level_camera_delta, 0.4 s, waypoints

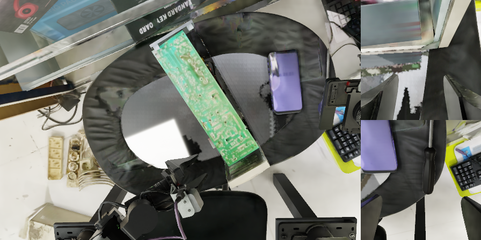R 297 646 -84, -1 94 33, 100 -1 7, 86. L 4 730 -250, 84 35 42, 44 2 -90, 50. Camera 784, -6 98 -18, 100 6 0

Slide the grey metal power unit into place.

R500500500500500500501 L526507471496494504501
